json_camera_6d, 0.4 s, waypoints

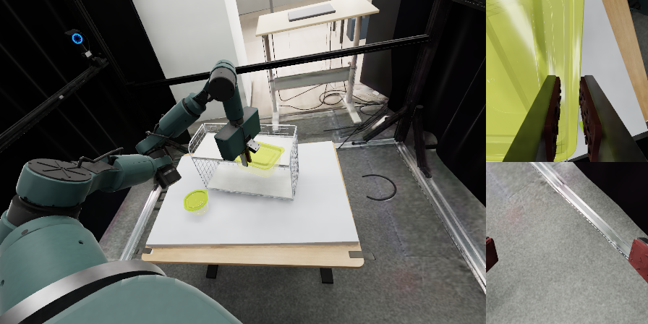R 718 500 421, 57 22 79, 68 41 -60, 86. L 11 -4 712, 19 72 67, -55 64 -53, 11. Base. Head 44 49. Camera 768, -21 -70 -68
{"right": {"position": [0.718, 0.500, 0.421], "rotation": [0.461, -0.883, -0.086, 0.681, 0.414, -0.604], "gripper": 0.086}, "left": {"position": [0.011, -0.004, 0.712], "rotation": [0.811, 0.267, -0.521, -0.552, 0.642, -0.532], "gripper": 0.011}, "base": [0.000, 0.000, 0.000], "head": [0.773, 0.849]}

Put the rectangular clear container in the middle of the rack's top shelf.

{"right": {"position": [0.719, 0.500, 0.421], "rotation": [0.461, -0.883, -0.086, 0.681, 0.415, -0.603], "gripper": 0.086}, "left": {"position": [-0.028, -0.058, 0.800], "rotation": [0.918, 0.114, -0.379, -0.345, 0.699, -0.626], "gripper": 0.000}, "base": [0.000, 0.000, 0.000], "head": [0.771, 0.849]}
